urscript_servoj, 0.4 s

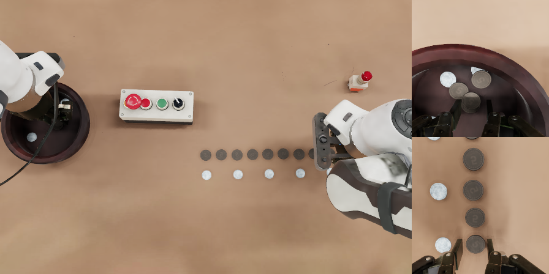R joints 5 9 5 -155 -1 163 -80, 396 -448 19, 0 0 -100, 100 3 0, 37. L joints -19 23 -13 -125 3 142 -34, 462 241 44, -9 -2 -100, 3 -100 2, 38. Camera 267 -113 892, 18 -2 -98, 2 -100 2
servoj([0.0875, 0.1556, 0.0904, -2.7002, -0.0176, 2.8364, -1.3877]) # right
rq_move(146) # right
servoj([-0.3369, 0.3994, -0.2211, -2.1798, 0.0531, 2.4815, -0.5883]) # left
rq_move(145) # left

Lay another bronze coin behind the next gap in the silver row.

servoj([-0.3710, 0.3973, -0.1886, -2.2140, 0.1123, 2.5429, -0.6477]) # left
rq_move(144) # left
